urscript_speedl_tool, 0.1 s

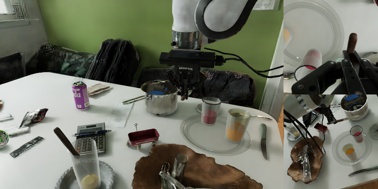R 136 273 561, 5 99 11, -93 0 38, 12. Camera 428, -1 43 90, 100 3 0

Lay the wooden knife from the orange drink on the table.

speedl(in_tool([0.021, 0.093, 0.111, 0.09, -0.37, 0.57]), a=5)
rq_move(254)
